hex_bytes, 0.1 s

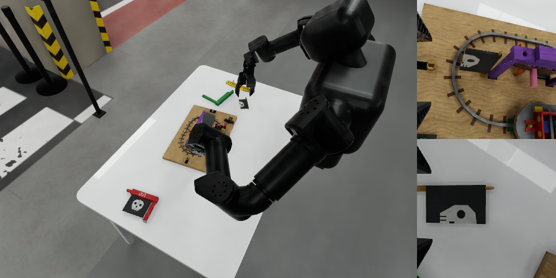R 219 1031 1176, 1 100 0, -100 1 -6, 66. L -60 950 716, -17 87 47, 93 30 -21, 61. Camera 1082, 0 78 63, 100 0 0

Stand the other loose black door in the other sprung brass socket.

8057F584880080080055A80080080080080080061B
